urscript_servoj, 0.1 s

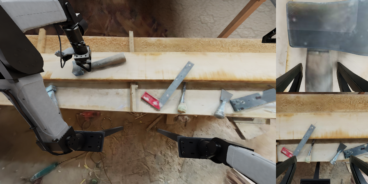R joints -12 77 99 -84 -5 -12, 278 -319 354, 47 -1 -88, 2 -100 2, 98. L joints 3 134 109 -81 -6 -106, 385 314 74, -27 9 -96, 92 32 -23, 62. Camera 91 4 496, 33 4 -94, 5 -100 -2
servoj([-0.2081, 1.3478, 1.7269, -1.4613, -0.0896, -0.2092]) # right
rq_move(0) # right
servoj([0.0495, 2.3404, 1.9073, -1.4118, -0.1076, -1.8515]) # left
rq_move(95) # left

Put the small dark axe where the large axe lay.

servoj([0.0345, 2.3329, 2.0053, -1.4613, -0.1092, -1.8852]) # left
rq_move(43) # left
